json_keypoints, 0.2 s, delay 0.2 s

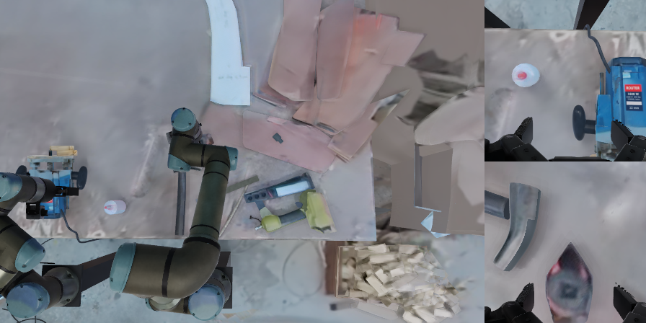R 587 -235 84, 0 0 -100, 95 32 0, 87. L 365 196 247, 0 0 -100, -1 100 0, 87. Camera 315 -424 1397, 14 0 -99, 1 -100 0
{"right": {"points": [587.1, -235.6, 203.6, 536.1, -252.5, 83.7, 637.6, -218.2, 83.5]}, "left": {"points": [364.8, 196.1, 367.3, 364.7, 249.9, 247.5, 365.3, 142.9, 247.2]}}

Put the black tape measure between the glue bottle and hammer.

{"right": {"points": [589.8, -239.1, 202.2, 538.7, -257.5, 82.4, 640.4, -222.3, 82.0]}, "left": {"points": [364.7, 196.1, 367.2, 364.7, 250.0, 247.4, 365.2, 142.8, 247.1]}}
